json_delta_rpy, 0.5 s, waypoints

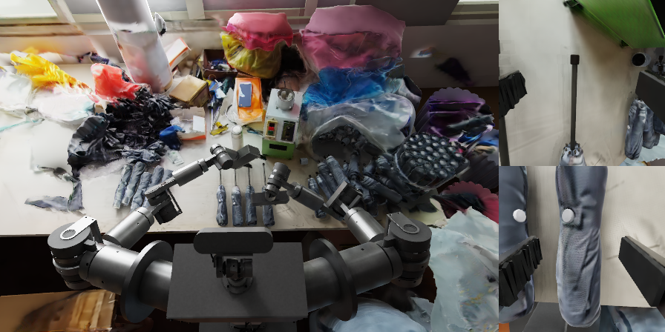R 374 -110 76, 21 1 -98, 7 -100 0, 65. L 604 -61 83, 22 -61 -76, 9 -76 64, 91. Camera -181 -44 1422, 50 2 -87, -1 -100 -2

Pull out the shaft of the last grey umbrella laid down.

{"right": {"position": {"x": -5.1, "y": 0.5, "z": 30.1}, "rotation": {"roll": -0.1, "pitch": 0.0, "yaw": -0.3}, "grip": 1.00}, "left": {"position": {"x": -3.3, "y": 10.8, "z": 29.2}, "grip": 1.00}}
